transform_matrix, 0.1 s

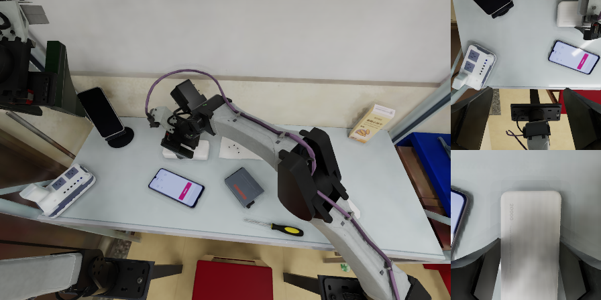R 370 192 25, 2 69 -72, 100 -2 1, 65. L 273 345 300, 47 -1 -88, -2 -100 1, 86. Camera 50 6 541, 52 6 -85, 7 -100 -3
right matrix: 0.008 1.000 0.018 0.370 0.719 -0.018 0.695 0.192 0.695 0.007 -0.719 0.025; gripper: 0.065
left matrix: 0.882 -0.016 0.471 0.273 -0.011 -1.000 -0.014 0.345 0.471 0.007 -0.882 0.300; gripper: 0.086

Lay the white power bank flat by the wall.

right matrix: 0.012 1.000 0.017 0.371 0.724 -0.020 0.690 0.192 0.690 0.004 -0.724 0.019; gripper: 0.025
left matrix: 0.882 -0.017 0.471 0.273 -0.011 -1.000 -0.016 0.345 0.472 0.009 -0.882 0.300; gripper: 0.087
